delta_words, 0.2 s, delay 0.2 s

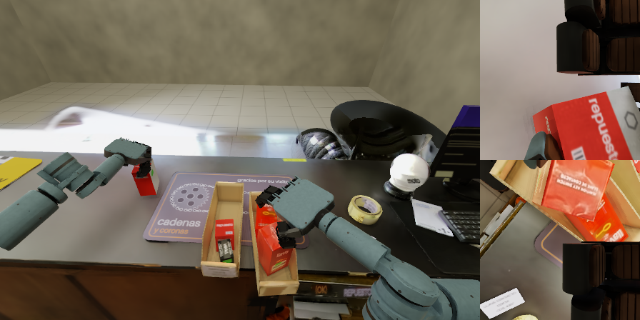R 116 459 344, 20 98 6, 17 2 -98, 117, tips -77 -52 121, -111 -181 110, -89 -198 103, -14 -81 61, 5 -92 53. L -384 502 631, -24 97 -6, -35 -3 93, 73, tips -68 68 110, -91 158 115, -65 165 113, -12 83 62, 8 92 54. Base. Camera 646, 0 59 81, 100 0 0

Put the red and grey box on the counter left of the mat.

R tipaway 0 open 1t500500500r500500500l500500500 L left 16 down 28 away 5 tipaway 0 close 30t501500500i500500500m500500500r500500499 B500500502
